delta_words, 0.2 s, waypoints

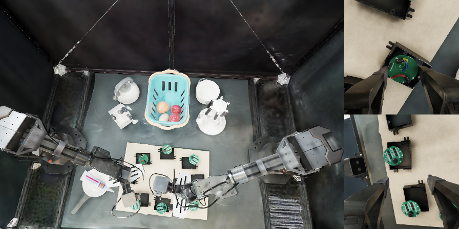R 7 846 -27, -40 91 -14, 19 24 95, 54. L -170 920 54, 3 100 -5, -94 1 -34, 41. Camera 959, 1 94 34, 100 -1 0

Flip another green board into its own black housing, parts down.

R right 0 ccw 1 tipleft 1 open 1 L left 5 down 3 away 3 tipaway 0 close 11
